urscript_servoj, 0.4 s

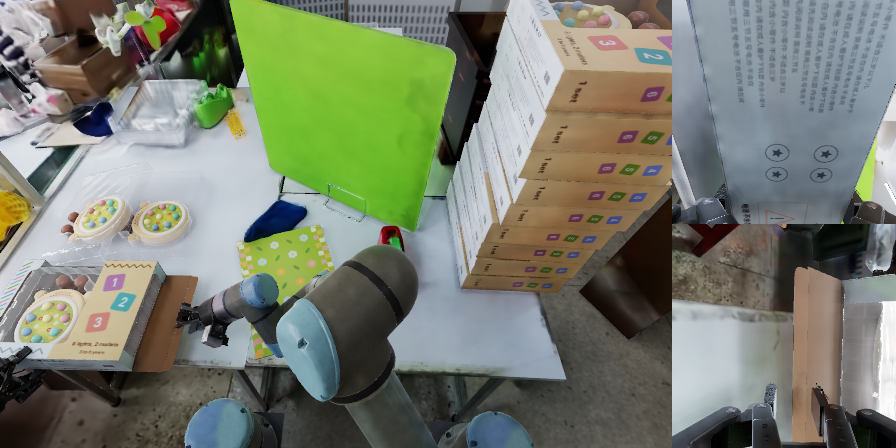R joints 138 -51 110 -190 -59 60, 266 446 63, -1 77 -64, 0 64 77, 32. L joints 174 -38 77 -41 -157 269, 164 770 91, 87 -48 0, 0 0 100, 77. Camera -131 14 997, 62 5 -78, 5 -100 -2
servoj([2.4028, -0.8831, 1.9144, -3.3191, -1.0230, 1.0423]) # right
rq_move(161) # right
servoj([3.0443, -0.6675, 1.3477, -0.7078, -2.7328, 4.7018]) # left
rq_move(32) # left

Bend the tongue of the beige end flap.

servoj([2.4171, -0.8626, 1.8816, -3.3086, -1.0325, 1.0556]) # right
rq_move(163) # right
rq_move(148) # left
